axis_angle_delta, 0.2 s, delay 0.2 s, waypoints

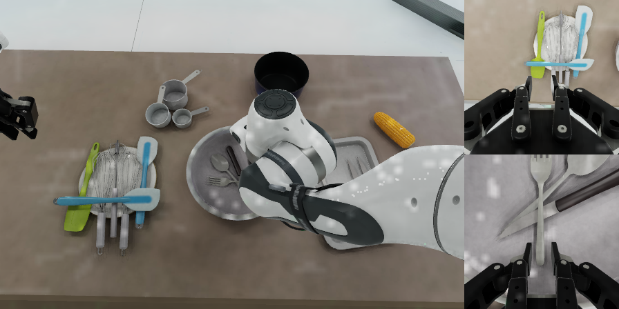R 441 -70 46, 0 0 -100, 100 -7 0, 28. L 417 395 311, 0 0 -100, 7 -100 0, 33. Camera 143 -4 790, 45 1 -89, 3 -100 0

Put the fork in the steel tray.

right position: 0.2 0.2 -2.0; rotation: 0.26 0.09 0.96 0.8
left position: 0.0 0.0 0.0; rotation: -0.17 0.32 -0.93 0.8; gripper: 3.3
